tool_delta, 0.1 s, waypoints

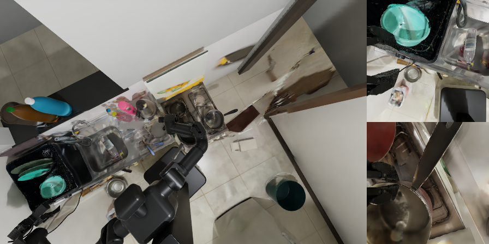R -55 1480 178, 13 98 18, -4 -17 98, 4. L -862 1135 -455, -2 99 11, 73 9 -68, 39. Camera 1480, 0 100 9, 100 0 0

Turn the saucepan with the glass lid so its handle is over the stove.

R479510453499503480496 L499499501501500501501
